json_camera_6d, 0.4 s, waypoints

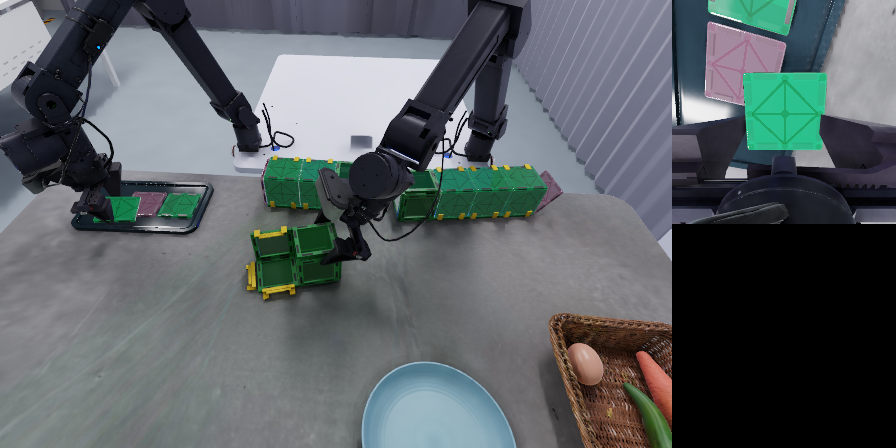R -464 -31 734, 0 70 72, 21 70 -68, 70. L -26 31 633, -67 59 45, 19 72 -67, 81. Camera 560, 1 -69 -73
{"right": {"position": [-0.464, -0.031, 0.734], "rotation": [0.977, -0.149, 0.150, 0.211, 0.703, -0.679], "gripper": 0.070}, "left": {"position": [-0.026, 0.031, 0.633], "rotation": [0.718, 0.362, 0.594, 0.191, 0.718, -0.669], "gripper": 0.081}}

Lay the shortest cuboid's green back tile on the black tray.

{"right": {"position": [-0.506, -0.061, 0.762], "rotation": [1.000, -0.007, 0.016, 0.016, 0.729, -0.684], "gripper": 0.050}, "left": {"position": [-0.026, 0.032, 0.633], "rotation": [0.718, 0.362, 0.594, 0.191, 0.718, -0.670], "gripper": 0.050}}
